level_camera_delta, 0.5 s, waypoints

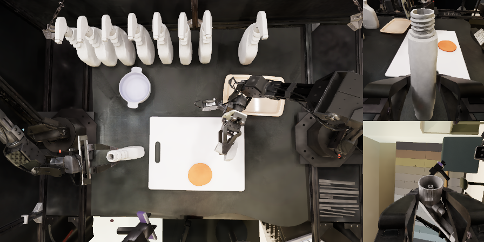R 78 674 -44, -39 -21 -90, -12 98 -18, 30. L -270 726 -65, 91 40 10, 11 0 -99, 35. Camera 856, -7 100 7, 100 7 0

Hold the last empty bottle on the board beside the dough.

R449464490474506464470 L512475495501501498465
